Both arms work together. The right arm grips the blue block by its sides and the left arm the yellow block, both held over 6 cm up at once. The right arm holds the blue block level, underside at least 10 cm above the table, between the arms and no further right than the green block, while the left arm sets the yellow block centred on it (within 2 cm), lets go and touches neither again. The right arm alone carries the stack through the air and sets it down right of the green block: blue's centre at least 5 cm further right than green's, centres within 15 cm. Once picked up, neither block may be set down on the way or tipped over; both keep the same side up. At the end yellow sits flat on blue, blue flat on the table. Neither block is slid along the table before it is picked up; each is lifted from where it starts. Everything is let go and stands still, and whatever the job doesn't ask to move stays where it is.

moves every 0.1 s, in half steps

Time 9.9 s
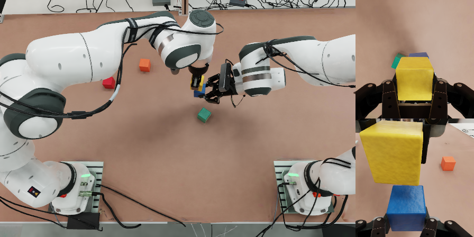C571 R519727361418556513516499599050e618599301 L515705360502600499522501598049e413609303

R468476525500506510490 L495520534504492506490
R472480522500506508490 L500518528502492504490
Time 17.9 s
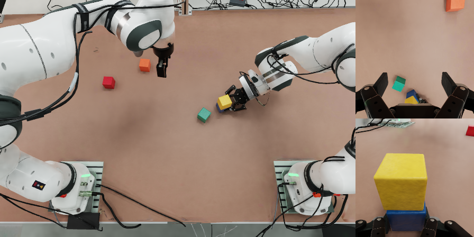C571 R550757354420552471466500594050e622615323 L484691371500600500518500598088e396596293

hold
R502498496
R502498496
R502498496
R502498496
R502498496
R502498496
R502498496
R502498496
R502498496
R502498496
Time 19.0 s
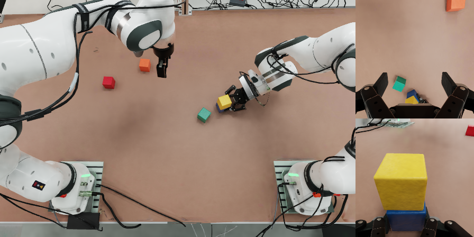C571 R550757354420552471467500594050e622615323 L484691370500600499519501598088e396596293

R502498496
R502498496500500498539
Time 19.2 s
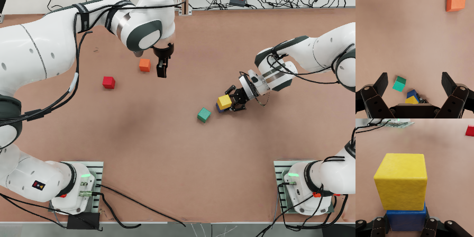C571 R550757354420552471467500594050e622615323 L484691370500600499519501598088e396596293

R502498496500500498539
R502498496500500498539
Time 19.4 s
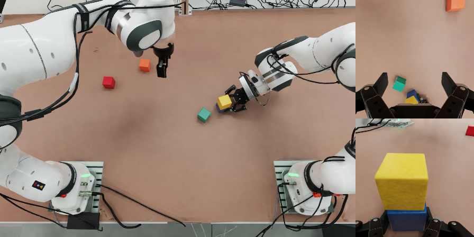C571 R550757353420552471467500594063e622615323 L484691370500600499519501598088e396596293

R502496498500500498531
R510488508502500500519
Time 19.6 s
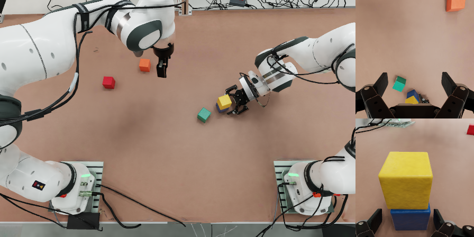C571 R551757353420552471467501594085e622615323 L484691370500600499519501598088e396596293

R518482514502500500506
R544462521
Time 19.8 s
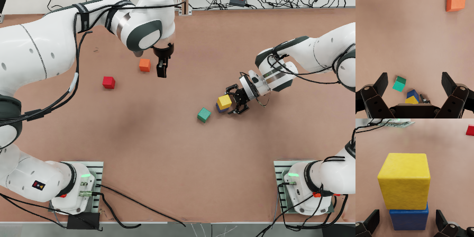C571 R551757354420553472467500594088e622614323 L484691370500600499519501598088e396596293

R570444527e545464471
R582428525e551454463
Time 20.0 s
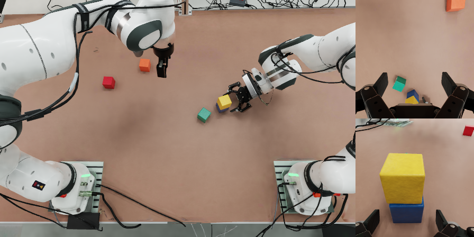C571 R555754356420553473468498595088e624612321 L484691370500600499519501598088e396596293

R582416521
R562426511494498500500
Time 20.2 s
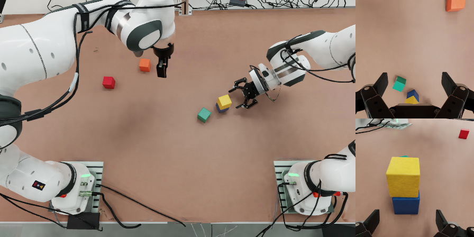C571 R561749359419553475469497595088e628609319 L484691370500600499519501598088e396596293

R542442501494496500500
R524466490492496498500
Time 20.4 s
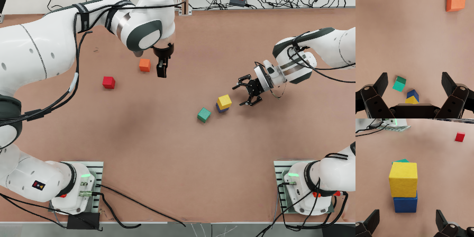C571 R564745360419553476469497595088e630607316 L484691370500600499519501598088e396596293

R514482486492494498500
R510492486492494498500
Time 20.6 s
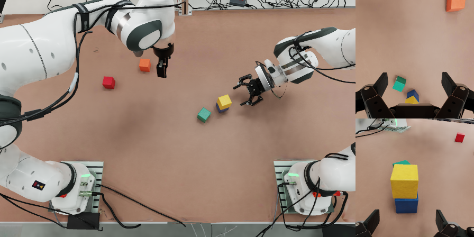C571 R564744360419553476469497595088e630606315 L484691370500600499519501598088e396596293

R510494490492494498500
R508494492492494498500
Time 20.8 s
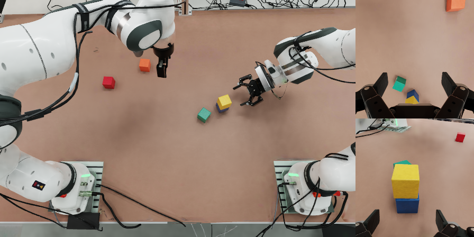C571 R564744359419553475469497595088e630606315 L484691370500600499519501598088e396596293

R508492492492494498500
R506492498494496500500
